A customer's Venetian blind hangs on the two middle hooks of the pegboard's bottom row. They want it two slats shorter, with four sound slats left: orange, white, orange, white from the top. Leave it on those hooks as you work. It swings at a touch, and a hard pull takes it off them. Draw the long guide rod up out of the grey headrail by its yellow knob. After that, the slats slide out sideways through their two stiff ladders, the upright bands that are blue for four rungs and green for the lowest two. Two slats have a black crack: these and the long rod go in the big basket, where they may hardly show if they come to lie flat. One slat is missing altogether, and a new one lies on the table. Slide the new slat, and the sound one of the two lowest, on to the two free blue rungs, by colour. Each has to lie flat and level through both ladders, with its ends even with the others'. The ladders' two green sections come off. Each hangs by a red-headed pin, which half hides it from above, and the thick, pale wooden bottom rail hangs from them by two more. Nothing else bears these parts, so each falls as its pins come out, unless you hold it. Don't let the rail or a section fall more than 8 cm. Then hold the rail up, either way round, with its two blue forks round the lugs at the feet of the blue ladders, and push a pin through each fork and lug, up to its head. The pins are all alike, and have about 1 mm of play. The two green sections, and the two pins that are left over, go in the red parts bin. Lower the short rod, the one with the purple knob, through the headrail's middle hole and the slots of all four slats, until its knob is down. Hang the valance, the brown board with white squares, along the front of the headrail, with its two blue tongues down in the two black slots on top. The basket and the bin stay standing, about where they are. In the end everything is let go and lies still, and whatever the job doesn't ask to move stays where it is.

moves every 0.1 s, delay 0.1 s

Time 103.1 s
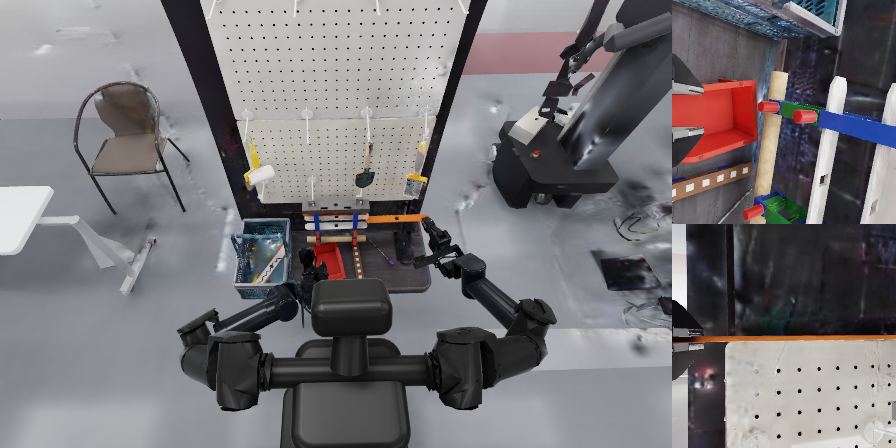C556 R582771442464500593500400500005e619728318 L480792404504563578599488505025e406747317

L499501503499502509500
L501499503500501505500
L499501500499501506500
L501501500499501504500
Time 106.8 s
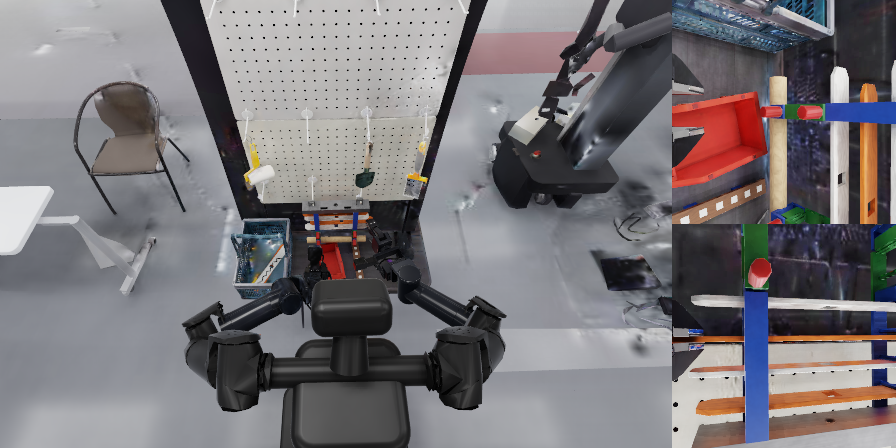C556 R528772441463500593501400500005e597745326 L480792404497564577600501503025e408747320

R492501500
R492500500
R492500500
R494500500
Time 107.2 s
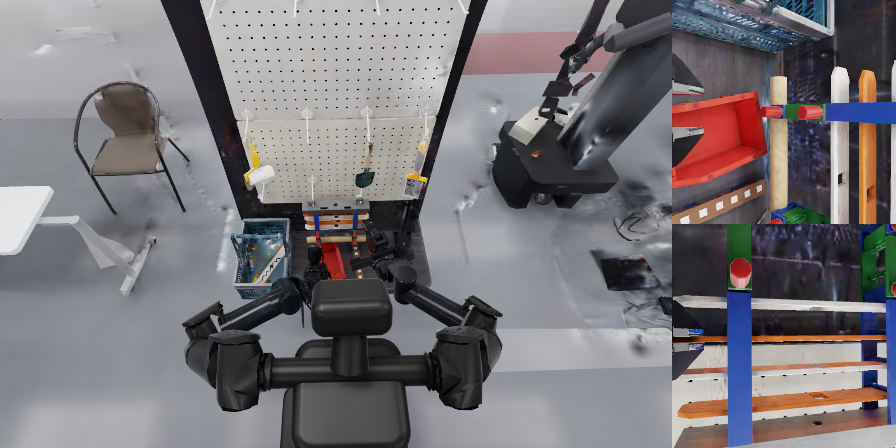C556 R524772441463500593501400500005e595746326 L480792404497564577600501503025e408747320

R498501500
hold
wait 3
R498499499 L500502513
R497498499 L501505527
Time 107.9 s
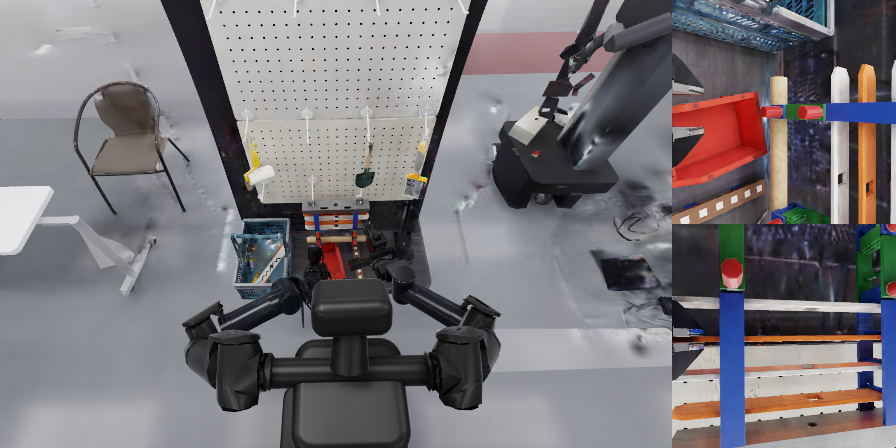C556 R524773441463500593500400500005e594746326 L480793406498565576600500503025e409747321

R497499499500499500514 L500504537502499500500
R498499500500499500508 L500504538
R500499500500500500506 L500502524
L500499517
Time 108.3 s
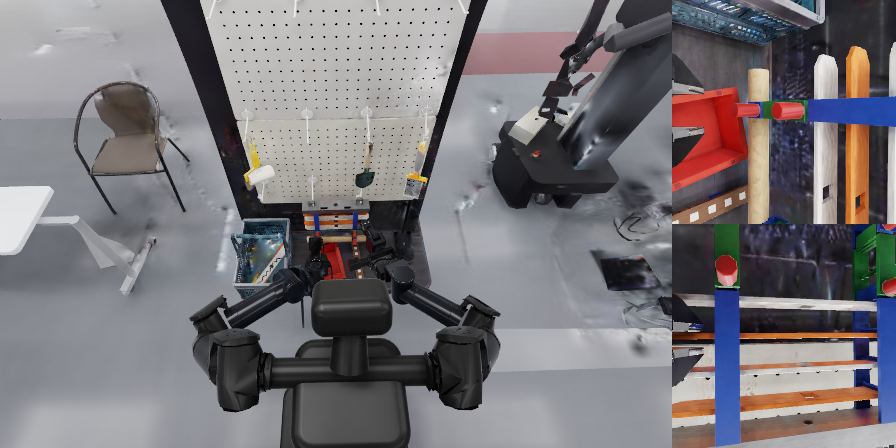C556 R523772441463500593501400500013e594746327 L480796418497564577600500504025e413747326

L501500515
L500500511
L500498505
R505501487 L500498501
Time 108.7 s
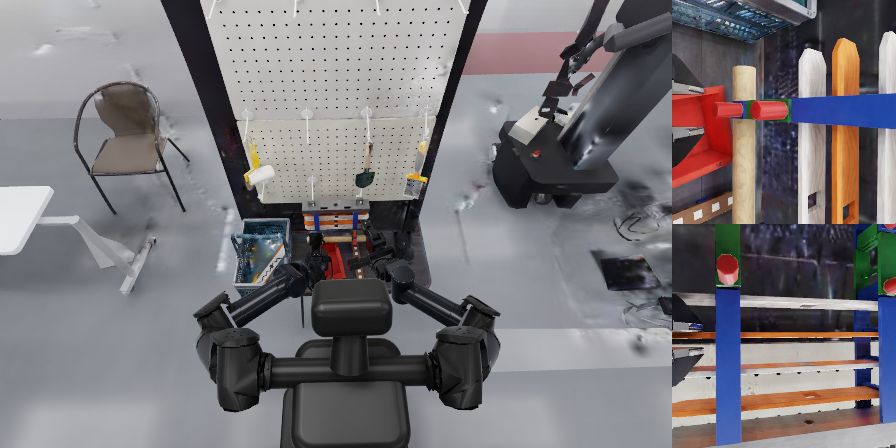C556 R523772441463500593501400500013e595746325 L480796421497564577600500504025e415747328

R510501475 L500498501
R513505467
R513506465 L499498501
R509506474
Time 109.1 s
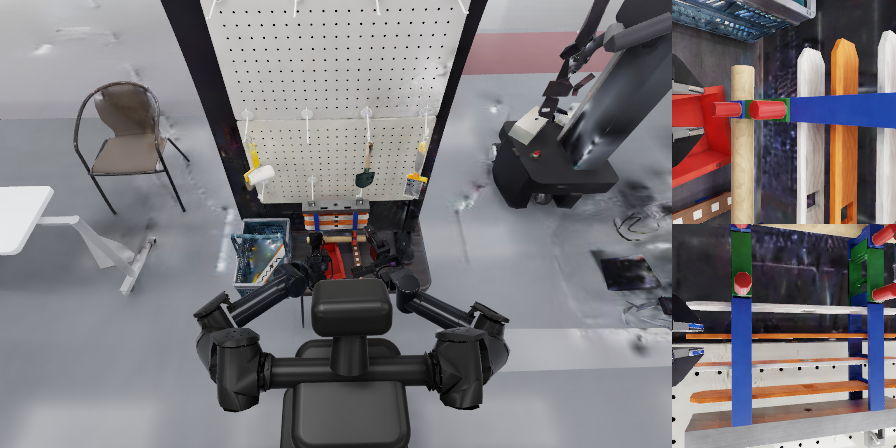C556 R528773429463500593500400500013e599747319 L480796422497564577600500503025e415747328

R504519487500504500510
R501530495500507500510
R499534495499506500507
R498533500499506500512
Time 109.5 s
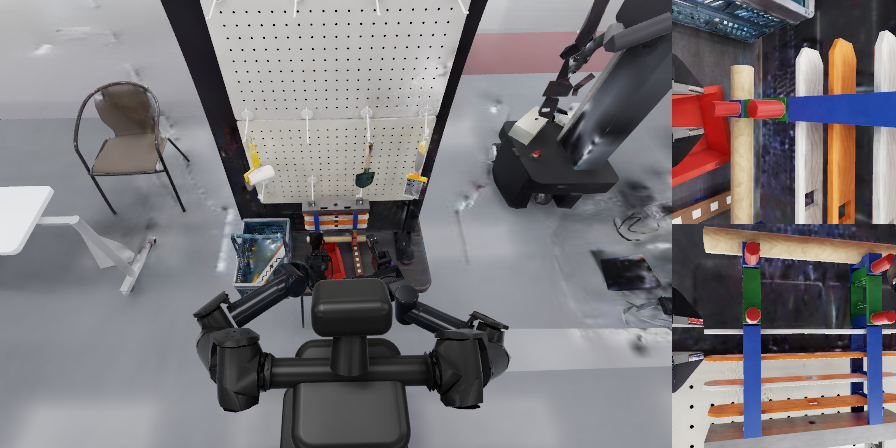C556 R529781426469499595501400499021e597750317 L480796422497563577600500503025e415746328

R497535505499507500511
R495535506499507500508
R499522503499504499500
R499518503499503499509
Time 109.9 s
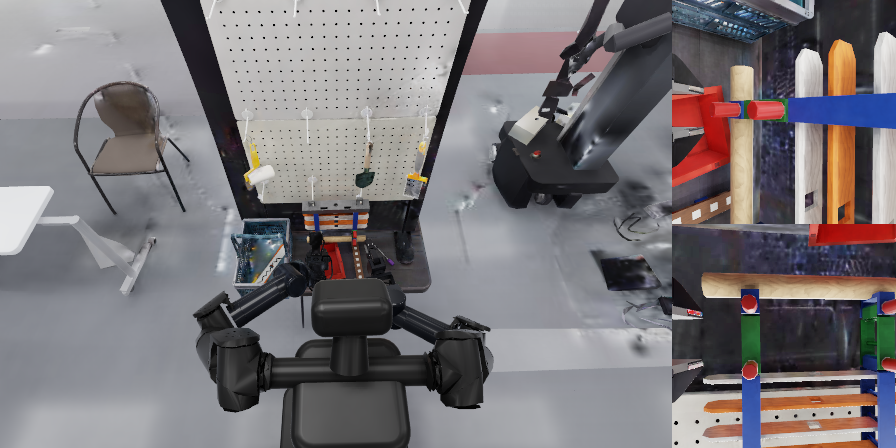C556 R527793428476500597500400500032e587754317 L480796422497563577600500503025e415746328

R500518504500504500508
R497518504500504500506
R499514504
R500511504500502500500
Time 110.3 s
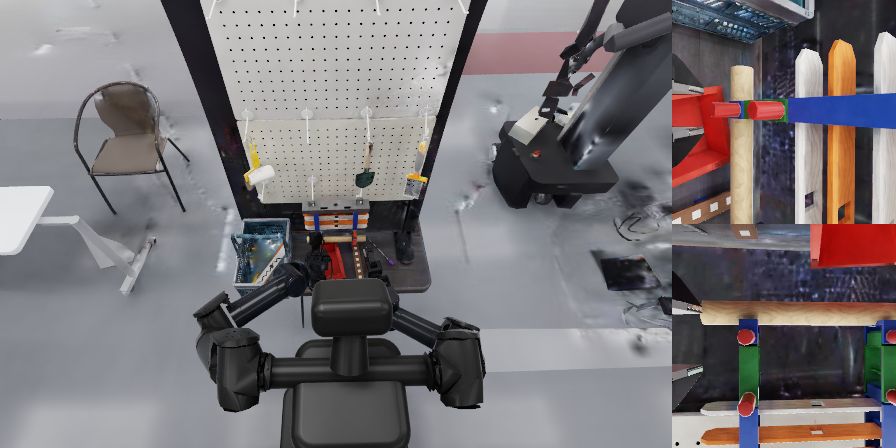C556 R527799429481500598500400500039e581756318 L480796422497563577600500503025e415746328

R500507503
R499506503500502500500
R500506503
R499506503500502500500
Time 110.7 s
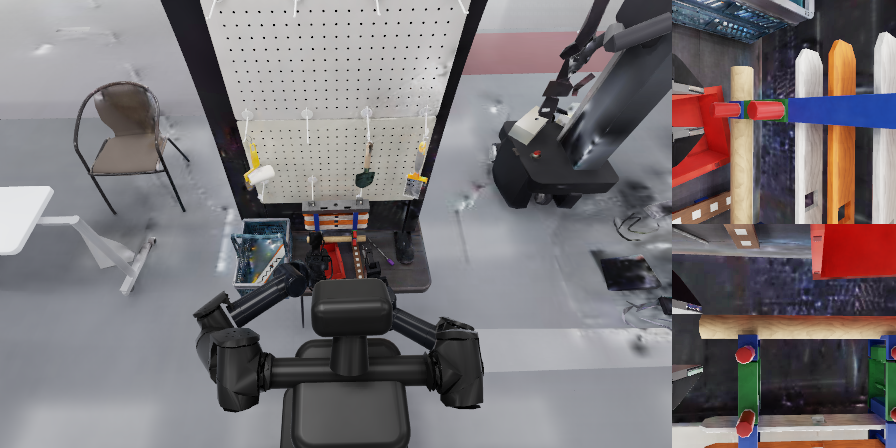C556 R526802430483500598500400500040e578757319 L480796422497563577600500503025e415746328

R500507503
R499505502
R501503502
hold
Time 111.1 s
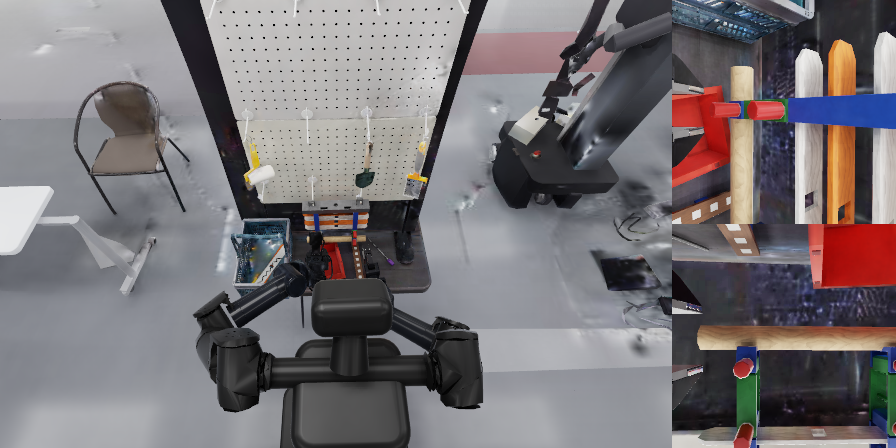C556 R526805430484500599499400500040e575757319 L480796422497563577600500503025e415746328

hold
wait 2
R498499510500498501500
R497499517500495501500
R499498515500496500500
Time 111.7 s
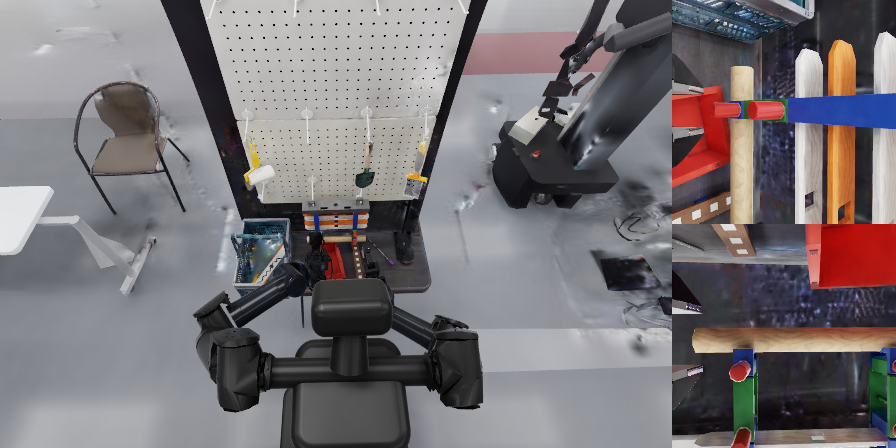C556 R525805434480500598501400500040e575756321 L480796422497563577600500503025e415746328

R500499513500496499500
R498501511500495499500
R500500512500496499500
R499500510500497500500
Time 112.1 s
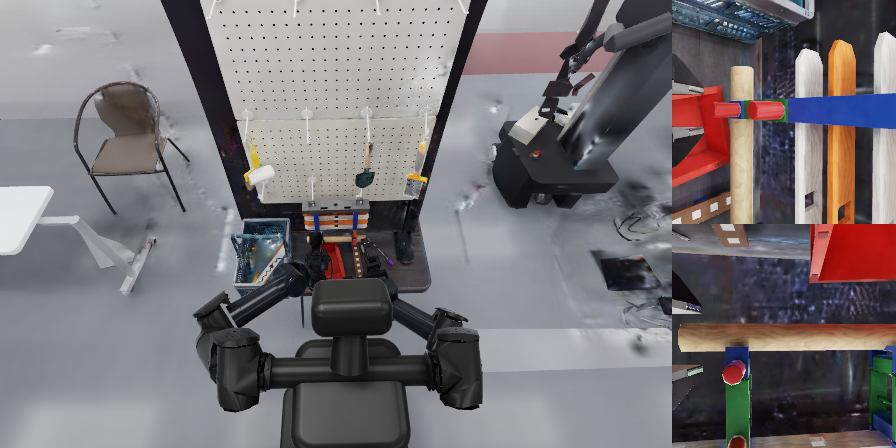C556 R525804439475500597500400500040e574754326 L480796422497563577600500503025e415746328

R498500508500497500500
R498500507
R499500507500498500500
R498500507500497500500
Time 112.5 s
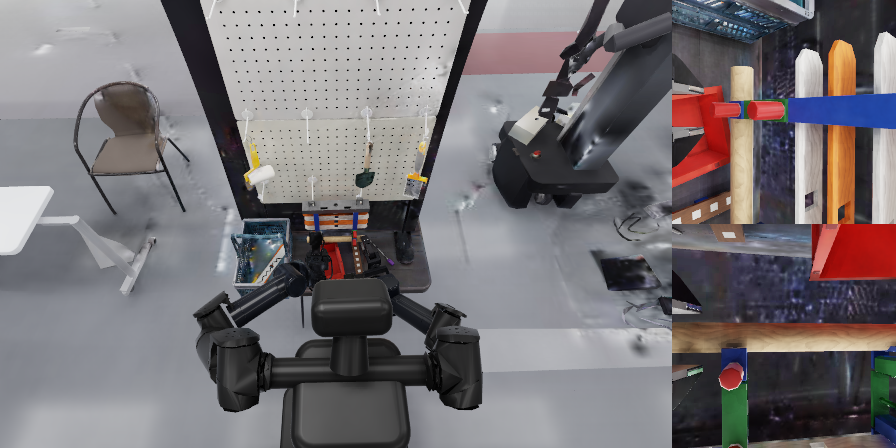C556 R524804441471500596500400500040e573753328 L480796422497563577600500503025e415746328

R500500506
R500500503500499499460
R499500500500499500460
R500500500500500500472
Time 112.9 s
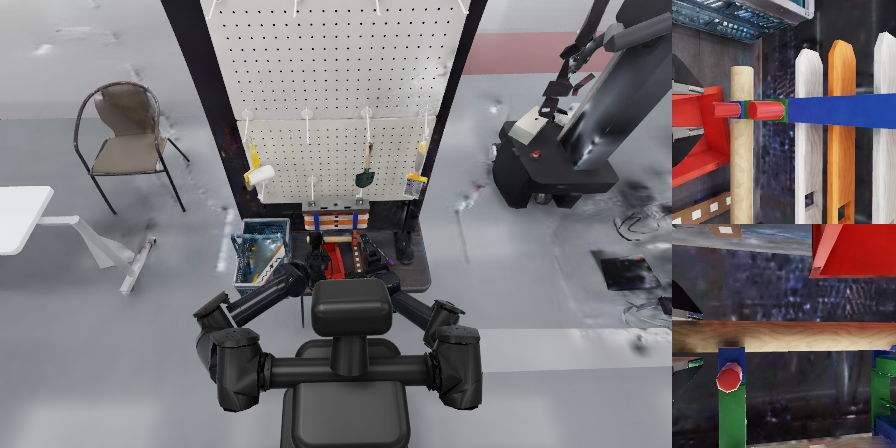C556 R524804443469500595500400500024e572752330 L480796422497563577600500503025e415746328

R501500500500500500476
R501500500500500500476
R500500500500500500476
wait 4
L500501507
L499502513
L500501514
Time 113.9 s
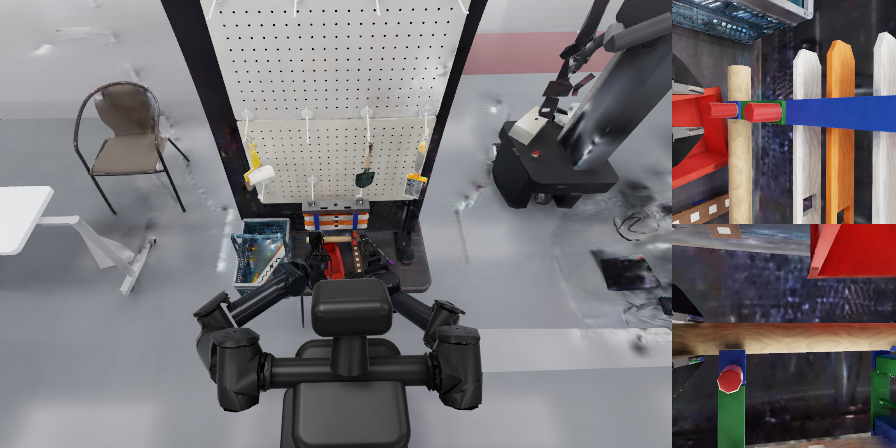C556 R524804443469500595500400500024e572752330 L479796424497564577600501503025e416746329

L500500512
L501500508
L501500507
L501500507
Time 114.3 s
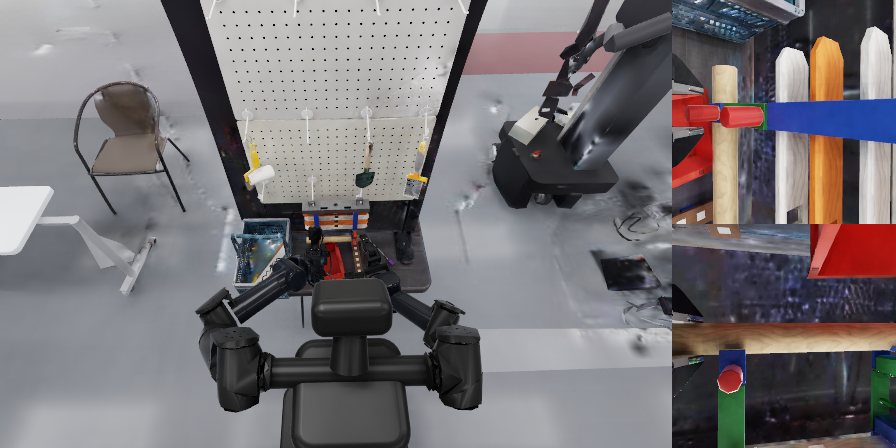C556 R524804443469500595500400500024e572752330 L479797428497563577600501504025e417745331

L501500508
L501500508
L501500505
L501500503500500500475
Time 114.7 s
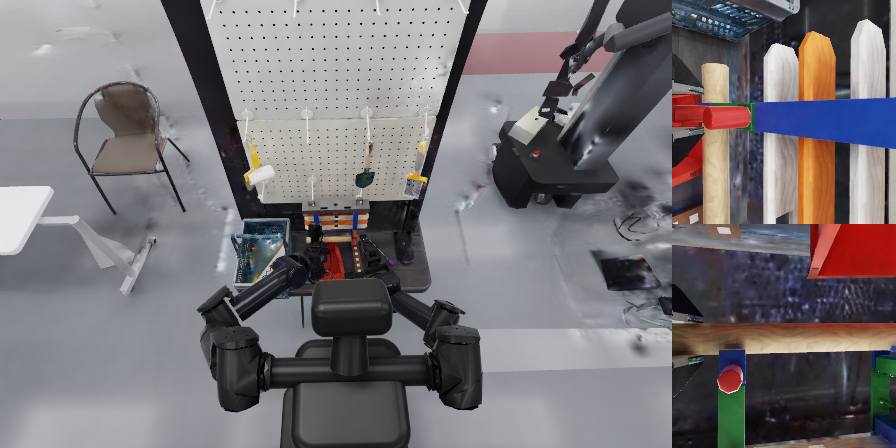C556 R524804443469500595500400500024e572752330 L478796430497563577600501504025e418745332

L502501501500500500475
L502500500500500499484
L501501500500500500488
L500500500500500500488
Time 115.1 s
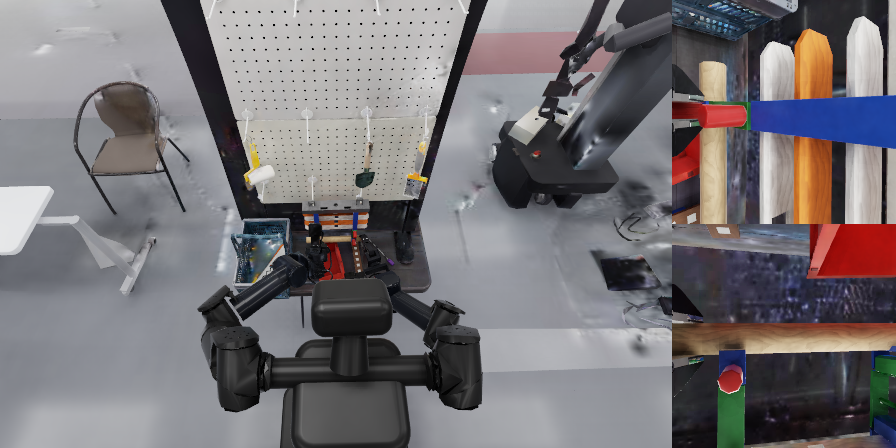C556 R524804443469500595500400500024e572752330 L479796431497563577600500504013e418745332

L500501500500500500488
L501501499
L500500500
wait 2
L500500497
L501500494
L501500492
L500501491
L500501491
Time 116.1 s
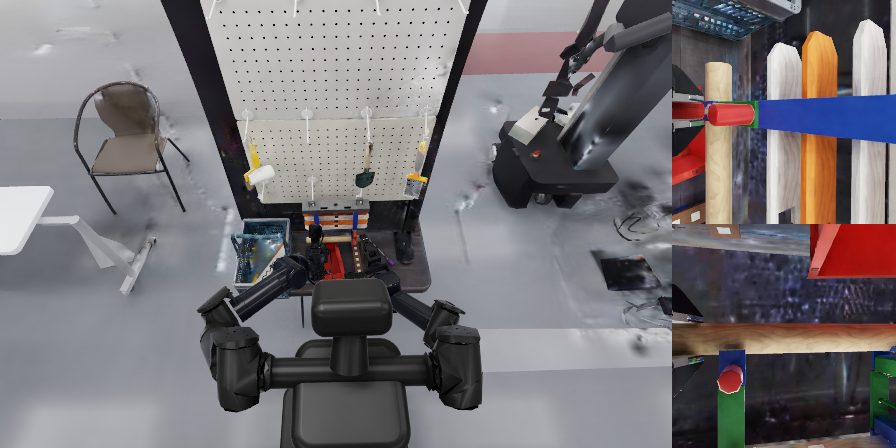C556 R524804443469500595500400500024e572752330 L479796428497563577600500504013e418746331

L500501491
L500501492
L500501492
L500501492
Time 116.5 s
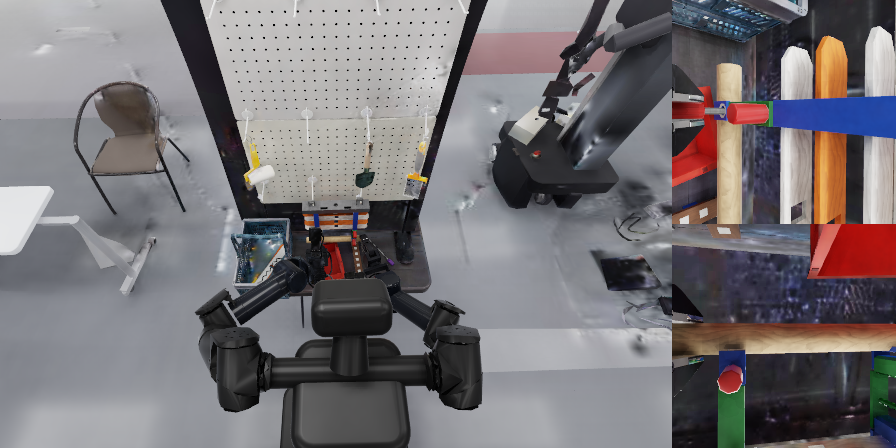C556 R524804443469500595500400500024e572752330 L479796425497563577600500504013e416746330

L500501492
L500501492
L500501491
L500501491
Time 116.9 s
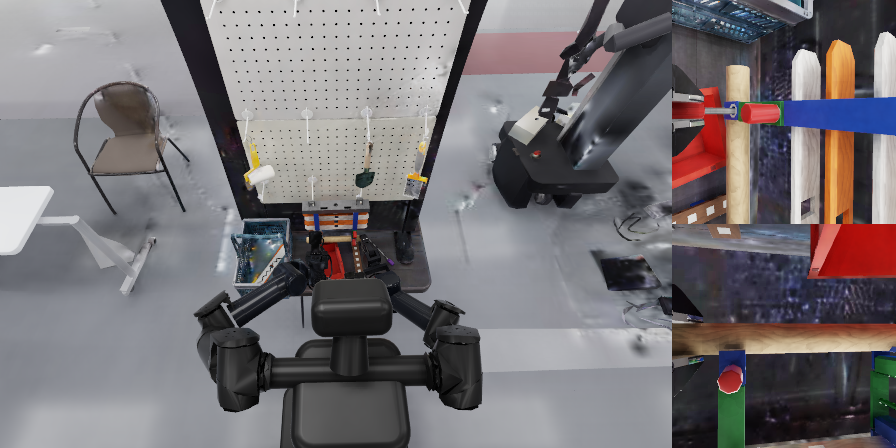C556 R524804443469500595500400500024e572752330 L479796422497563577600500504013e415747328

L500501491
L500501491
L500501491
L500501492
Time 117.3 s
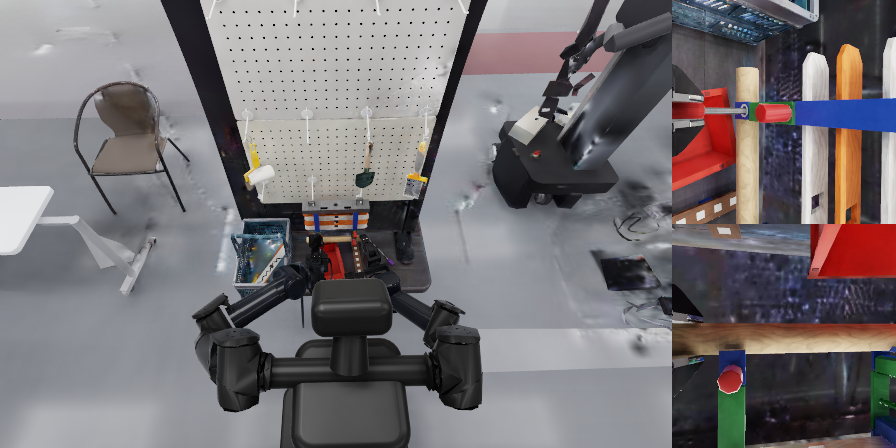C556 R524804443469500595500400500024e572752330 L480797419497563577600500504013e414747327

L500501492
L500501492
L500501491
L499501494
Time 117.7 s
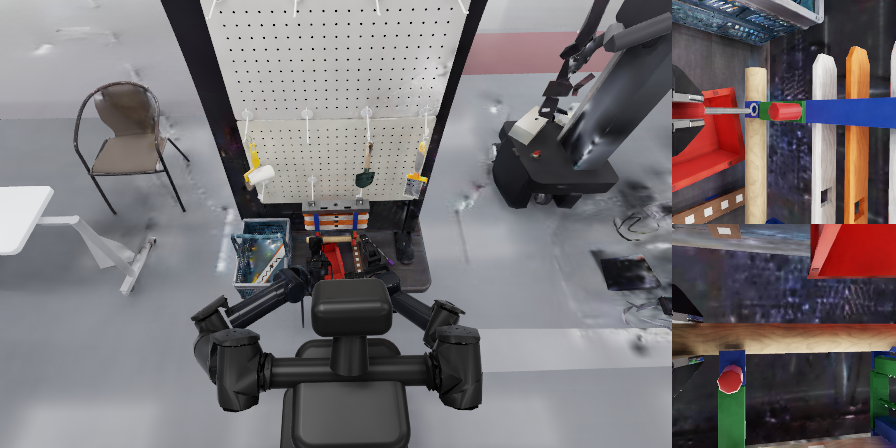C556 R524804443469500595500400500024e572752330 L480797416497563577600500504013e413747325

L499501497
hold
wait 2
L506513499496496500490
L513527499491493500490
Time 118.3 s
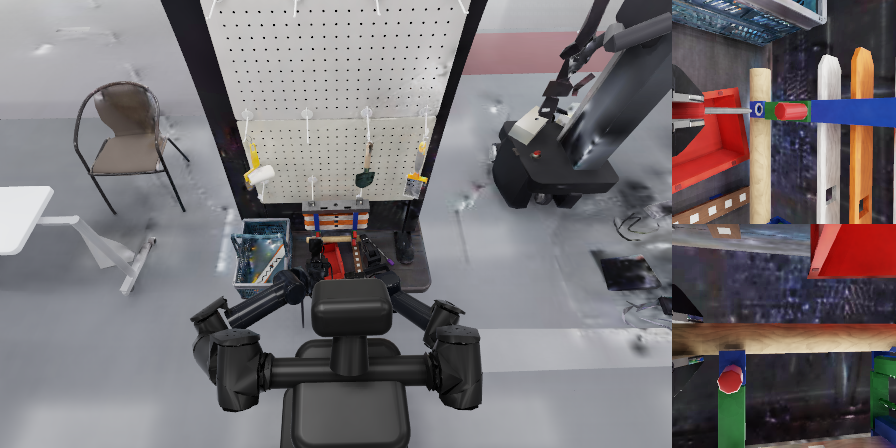C556 R524804443469500595500400500024e572752330 L480799416495565576600501506013e415748325

L515522499493495499490
L514521502494496499490
L514527504493494499490
L517531504492494499490
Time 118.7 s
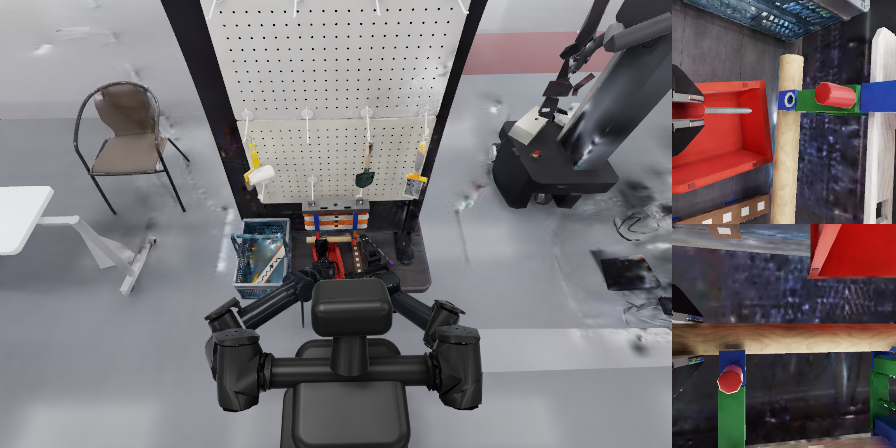C556 R524804443469500595500400500024e572752330 L485810416490573568599501514013e424751327

L512517503496497499490
L506513508
L503515512501501498490
L503517511
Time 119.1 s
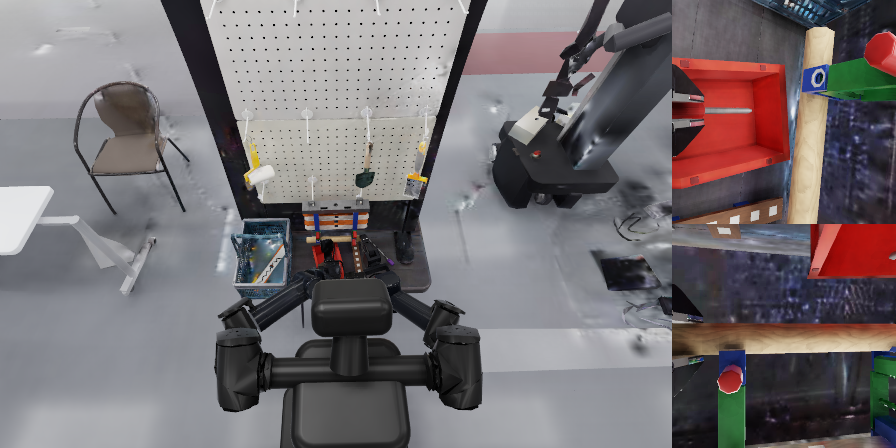C556 R524804443469500595500400500024e572752330 L488818419490575565599500516013e431752329

L503513509
L503510507
L503505505
L502504504500501499490
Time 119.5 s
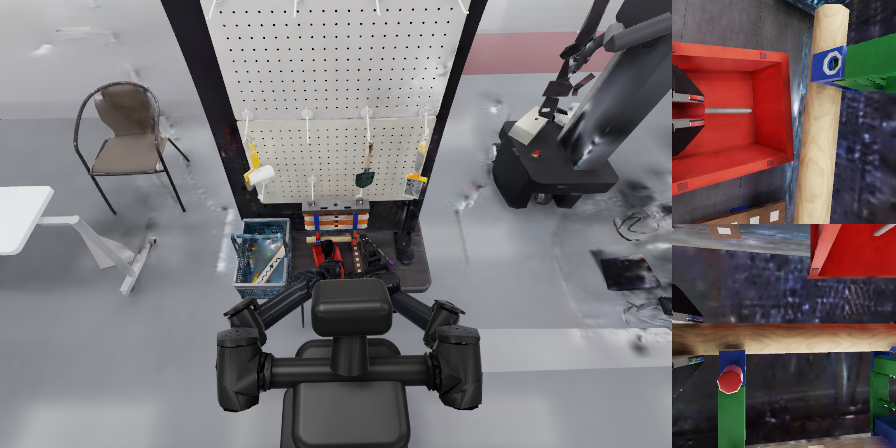C556 R524804443469500595500400500024e572752330 L488822421490575565599500516013e435752331

L502504505
L501505506
L502505506501500499490
L503505505
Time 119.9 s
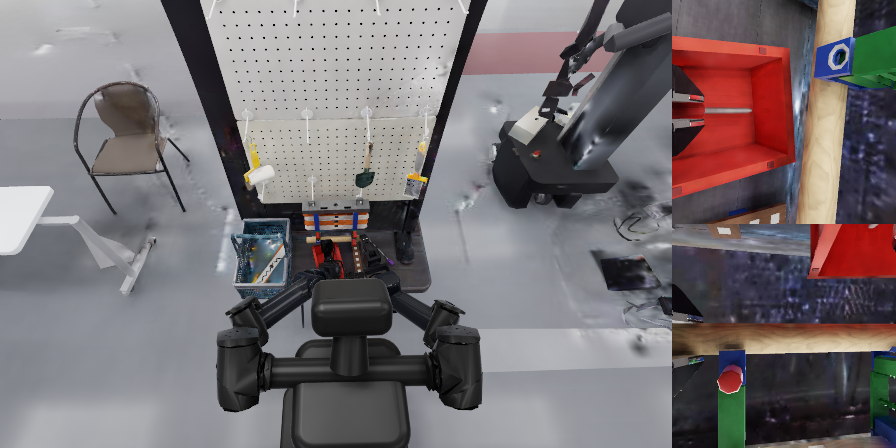C556 R524804443469500595500400500024e572752330 L489824423492575566599498515013e436752331

L501505503
L502502502500501500514
L501499502501501500511
L501498501501501500509
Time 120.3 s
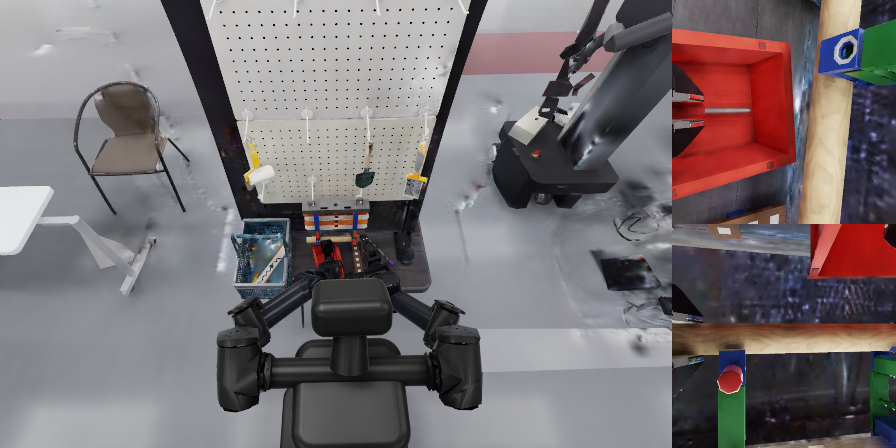C556 R524804443469500595500400500024e572752330 L489826424492575566599498514021e437752331

hold
hold
hold
hold
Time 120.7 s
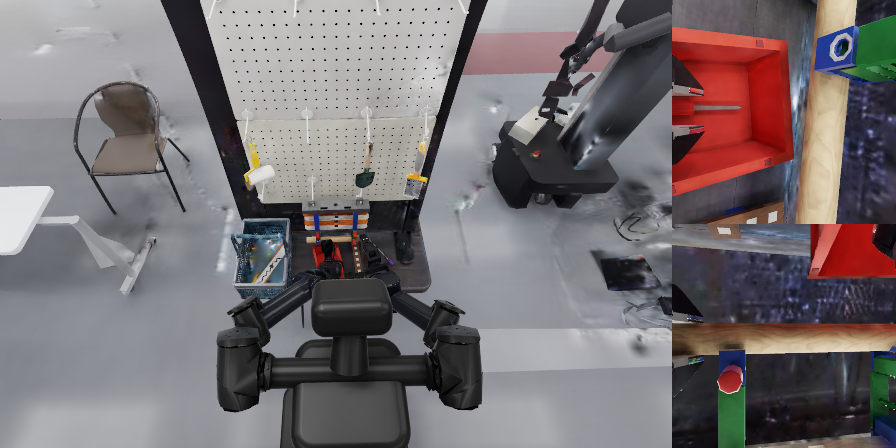C556 R524804443469500595500400500024e572752330 L489825424492574566599498514022e435752331

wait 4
L499485490499498501500
L498471480498497502500
L496456478500499501500
L491449478502501501500
L487444484505504501500
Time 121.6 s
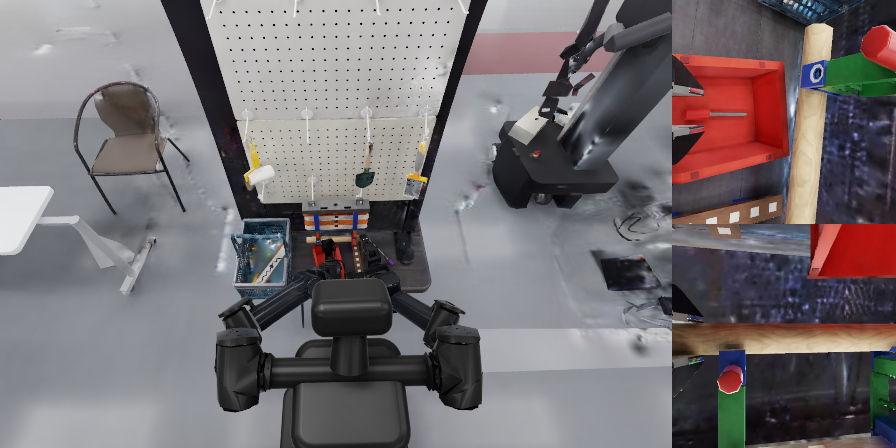C556 R524804443469500595500400500024e572752330 L488809415489574566599501516022e427751329

L485443488508506500500
L483441493509506500500
L482441494509506501500e469489491
L488461506506504501500e485493497
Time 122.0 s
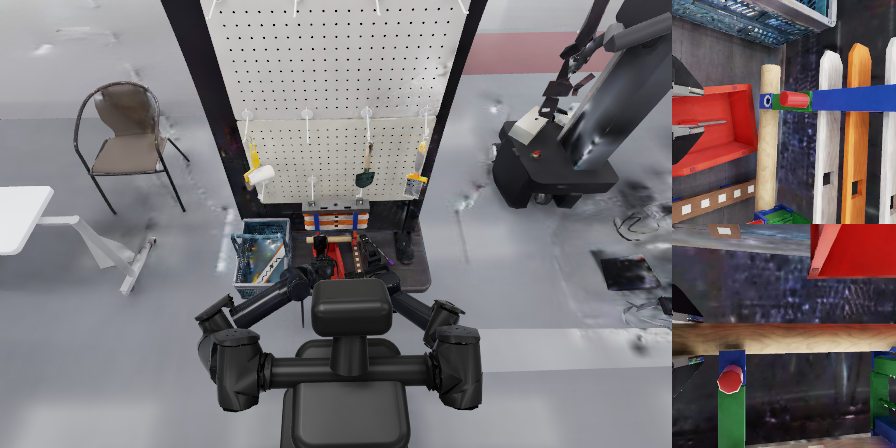C556 R524804443469500595500400500024e572752330 L482786411495567574600501506022e415748326

L493484515503501500500
L497496516
L498495514
L499495511501501499500
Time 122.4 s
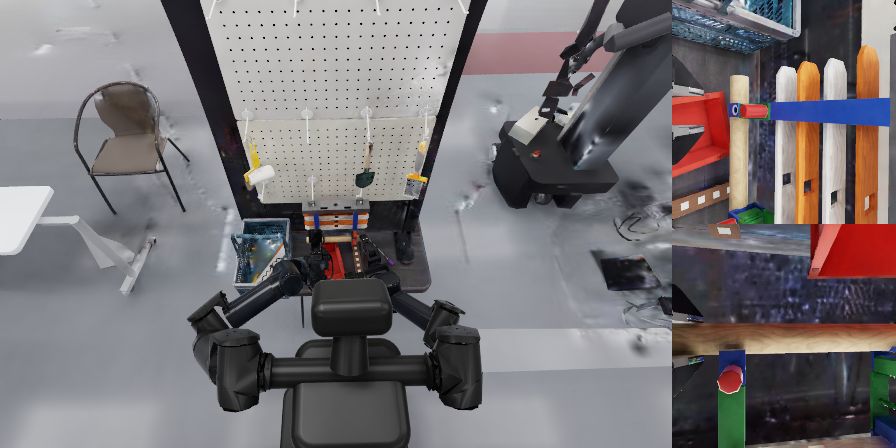C556 R524804443469500595500400500024e572752330 L480782416496565576600501505022e412746327

L500496510
L498497509
L498497509
L500496509
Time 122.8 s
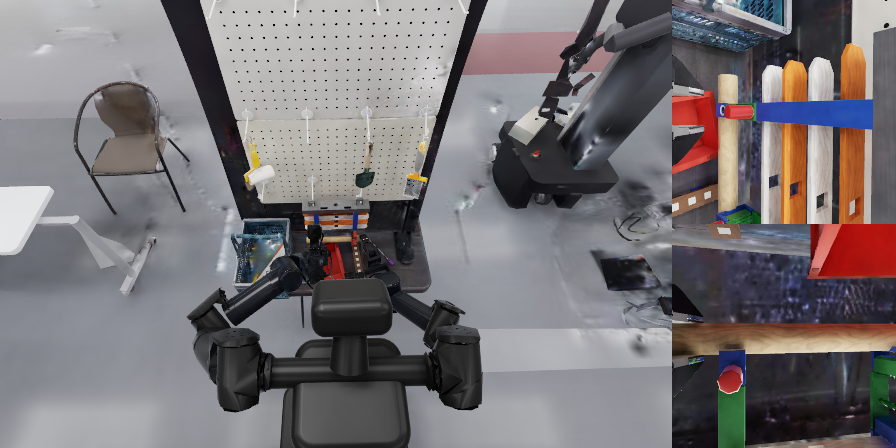C556 R524804443469500595500400500024e572752330 L480781419497564576600500504022e413745328

L500496508
L500497505
L501499502
hold
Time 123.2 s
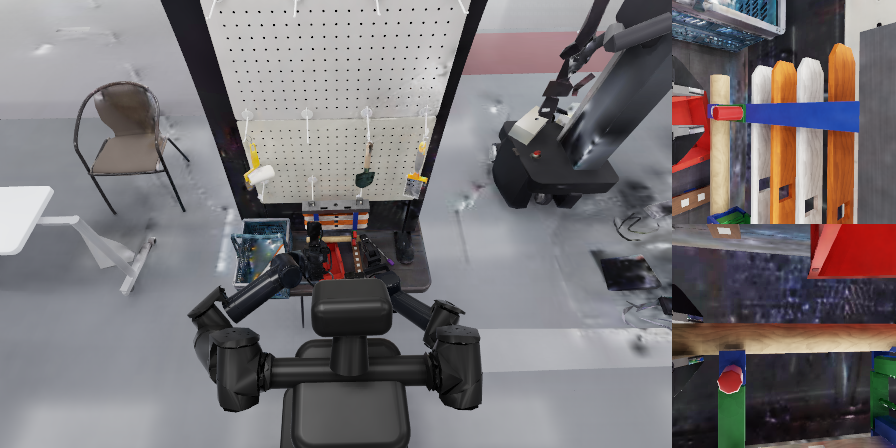C556 R524804443469500595500400500024e572752330 L479781421497564577600500504022e413744329

hold
hold
hold
L500500508
L499501514501500500500
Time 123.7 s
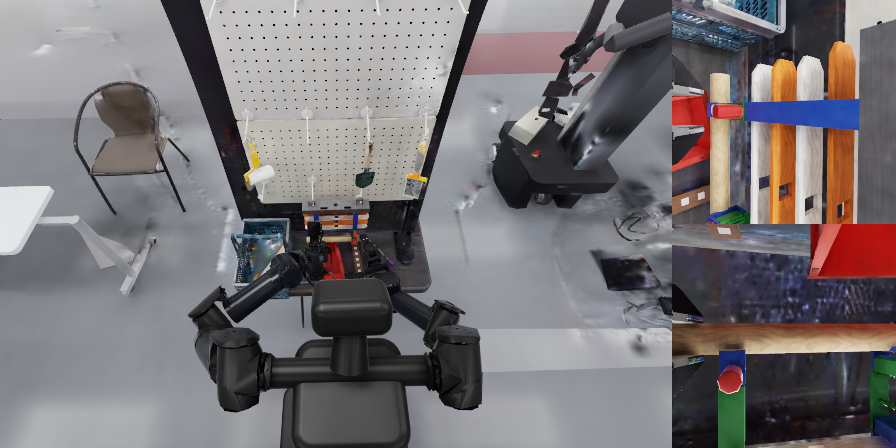C556 R524804443469500595500400500024e572752330 L480781422497564576600500504022e414744330

L499501516
L500501513
L500500508
L500500506
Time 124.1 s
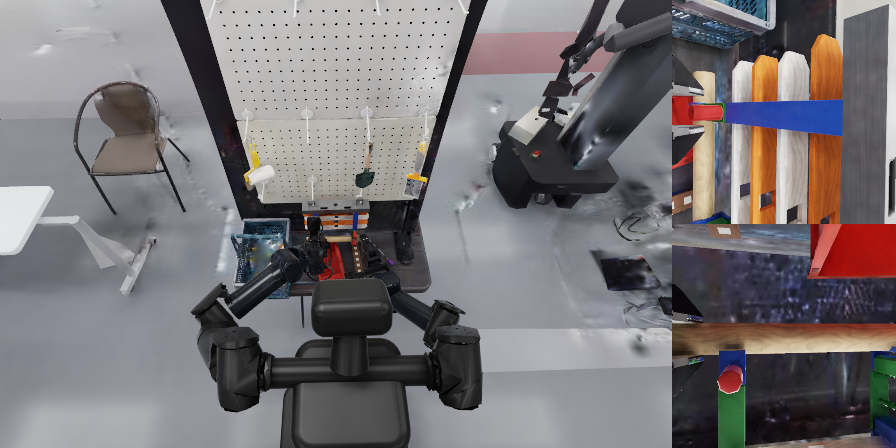C556 R524804443469500595500400500024e572752330 L479781427497564577600500504022e416744332

L500501506
L501501507
L501501508
L500501507500501501500
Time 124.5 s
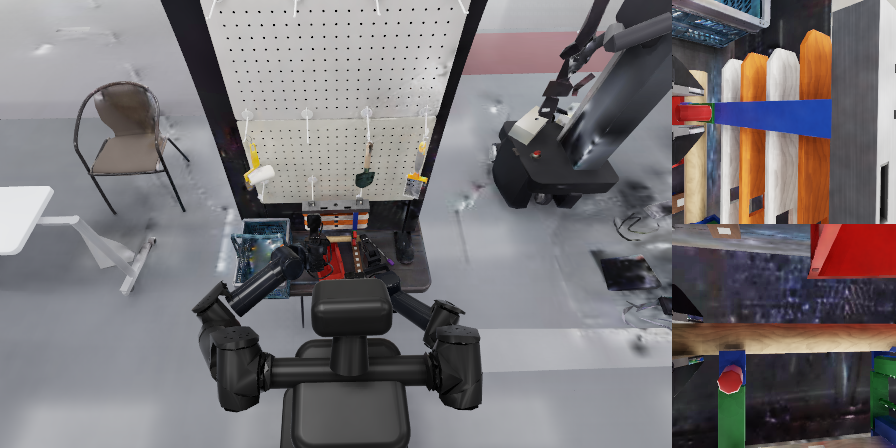C556 R524804443469500595500400500024e572752330 L479781430497564577600500504022e416743333

L500501504500501501477
L500500501500501500477
L501501500500500500487
L501501499500500500488
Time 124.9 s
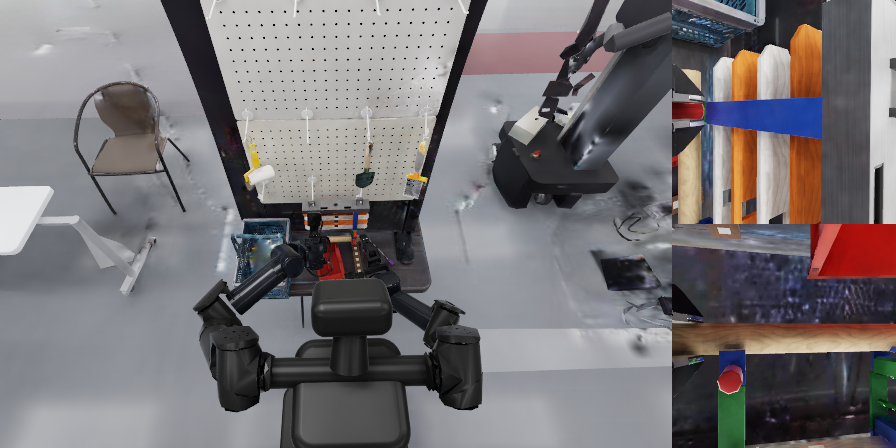C556 R524804443469500595500400500024e572752330 L479781431497564577600500504013e417743334

L501501499500500500488
L501501499500500500488
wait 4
L500500497
L500500494
L500500492
L500500492
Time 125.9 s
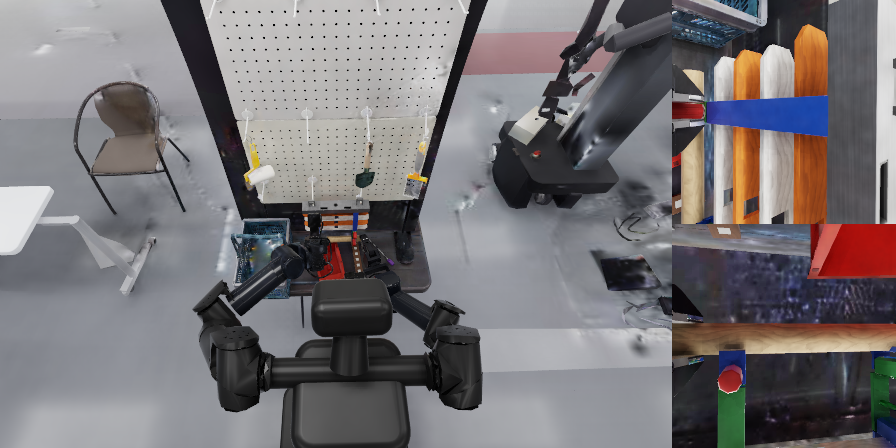C556 R524804443469500595500400500024e572752330 L479781429497563577600501504013e416743333

L500500492
L499500492
L499500492
L498500494
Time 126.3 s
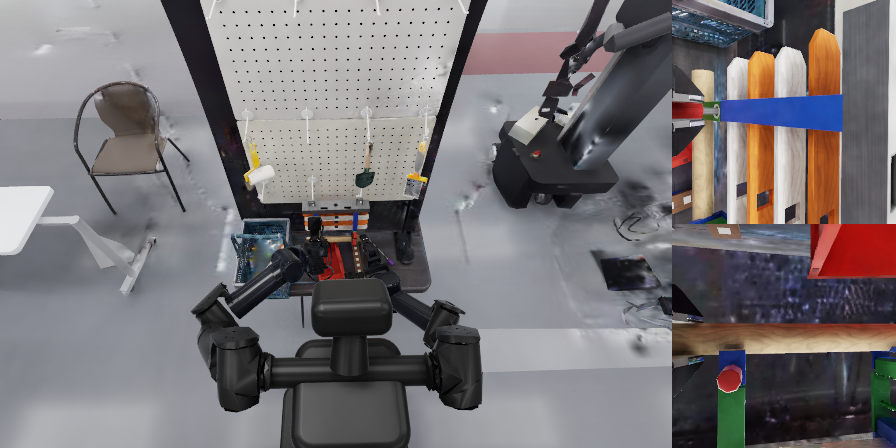C556 R524804443469500595500400500024e572752330 L480781426497563577600500503012e415744332

L498500494
L498500494
L499501493
L499501493
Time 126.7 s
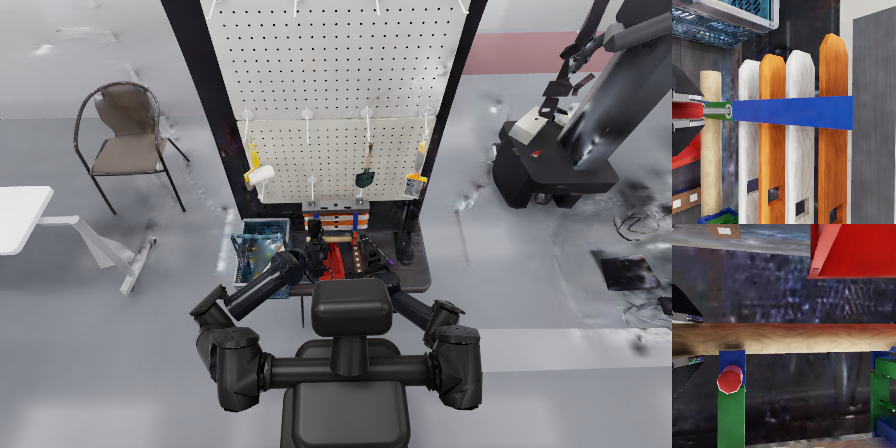C556 R524804443469500595500400500024e572752330 L480781423497563577600500503012e414744330

L498501493
L498500492
L498500492
L498500493
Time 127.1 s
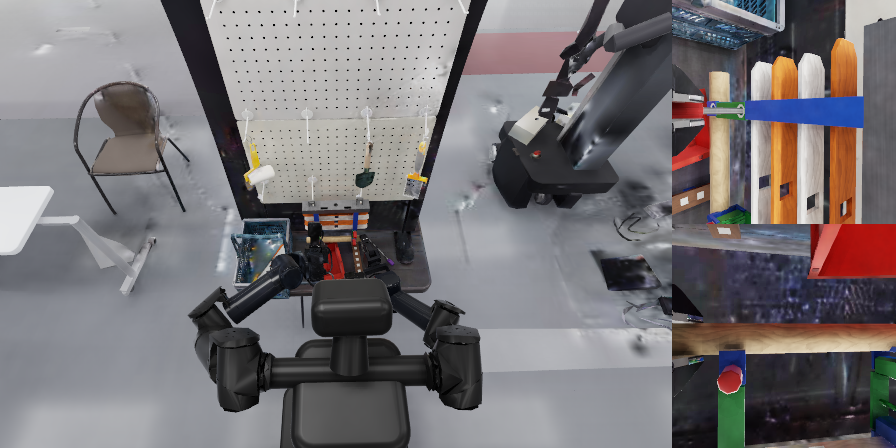C556 R524804443469500595500400500024e572752330 L480781420497563577600500503012e413745329

L498501493
L498501493
L498501493
L497500493
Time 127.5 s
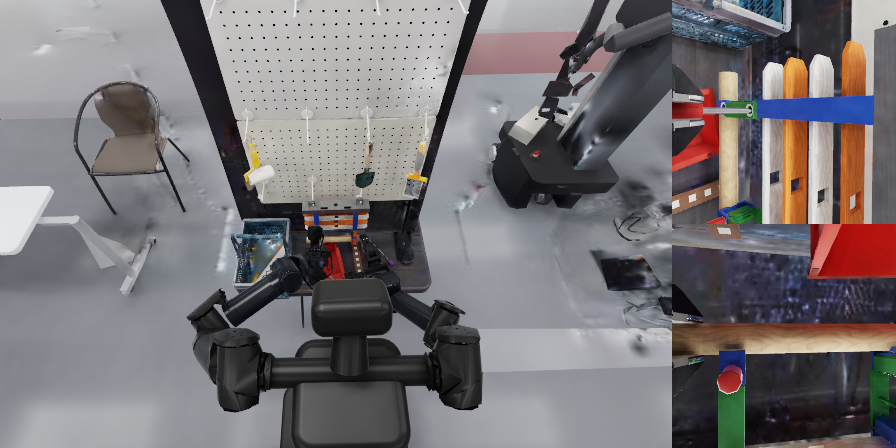C556 R524804443469500595500400500024e572752330 L480782417498564577600500503012e412745327

L497500495
L498500498
L498500500
L498500501
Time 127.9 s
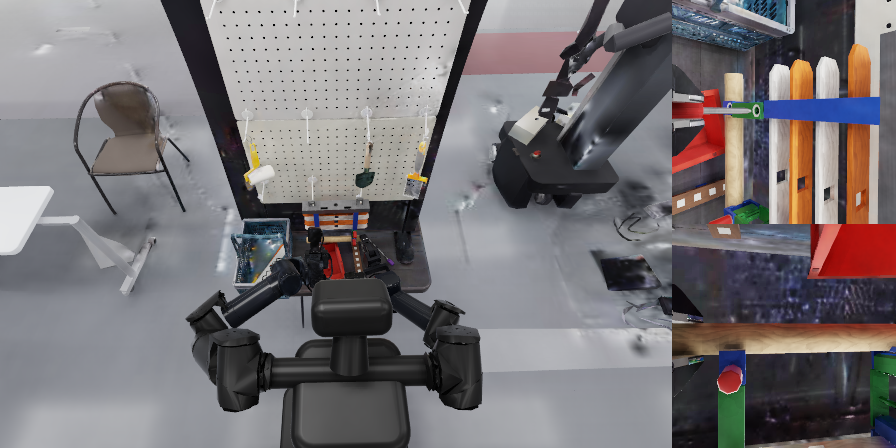C556 R524804443469500595500400500024e572752330 L480782416497563577600500503012e412746326

L498500501
L498500501
L498500500
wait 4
L503514500498503500490
L506529500495506500490
L505529499495505501490
